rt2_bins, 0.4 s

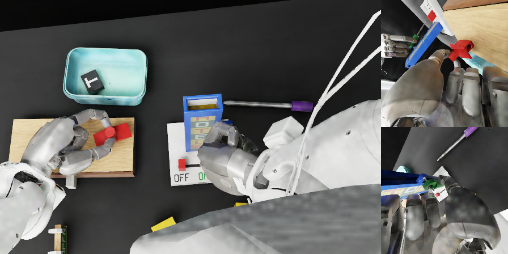R 390 -49 147, 75 -18 -64, -15 -98 10, 22, tips -44 -81 196, -43 -111 197, -24 -79 96, -4 -83 91, 16 -88 80. L 457 168 86, 15 -81 -57, 98 18 0, 21, tips -43 79 195, -42 107 195, -25 76 99, -5 79 94, 14 82 84. Camera 191 54 871, 31 -5 -95, -17 -99 0

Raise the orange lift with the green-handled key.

0 128 127 128 128 128 128 227 129 126 127 129 130 127 128 128 128 128 128 128 128 128 128 128 128 128 128 128 128 163 126 124 130 126 133 130 128 128 128 128 128 128 128 128 128
